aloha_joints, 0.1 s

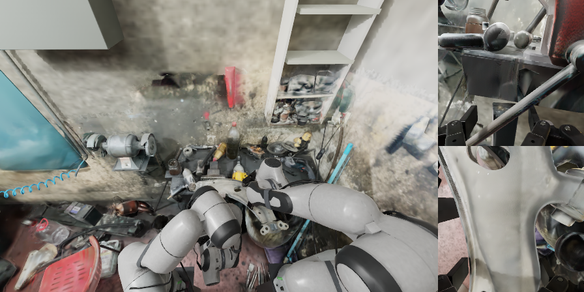R joints 14 -16 5 -158 11 139 -29, 341 -168 157, -7 7 -99, 63 -77 -10, 88. L joints -55 52 -9 -148 109 89 156, 338 147 -33, 96 18 -21, 21 -97 11, 67. Camera -57 32 1088, 67 0 -74, -3 -100 -2
[-0.958, 0.907, -0.156, -2.585, 1.908, 1.554, 2.730, 0.76, 0.241, -0.274, 0.096, -2.760, 0.188, 2.427, -0.514, 1.00]

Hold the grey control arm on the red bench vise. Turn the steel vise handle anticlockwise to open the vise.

[-0.961, 0.915, -0.156, -2.571, 1.907, 1.559, 2.739, 0.77, 0.230, -0.264, 0.158, -2.825, 0.101, 2.548, -0.402, 1.00]
